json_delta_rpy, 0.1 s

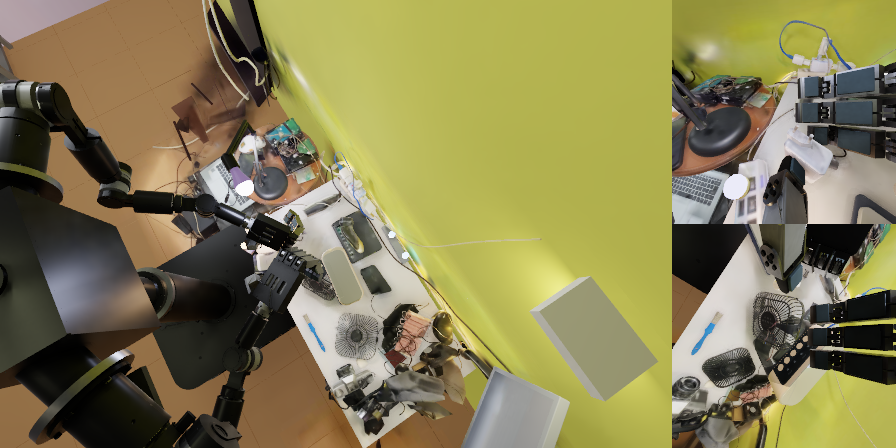R 336 -163 231, 20 -23 -95, -96 14 -24, 40, tips -111 -65 131, -108 -110 130, -83 -129 131, -61 -148 125. L 377 50 64, 42 61 -67, 87 -47 12, 18, tips -113 69 128, -104 106 126, -67 108 121, -46 128 115. Camera 393 -329 1278, 13 22 -97, 85 -52 0

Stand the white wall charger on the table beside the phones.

{"right": {"grip": 0.34}, "left": {"position": {"x": -2.2, "y": -2.1, "z": 0.2}, "grip": 0.15}}
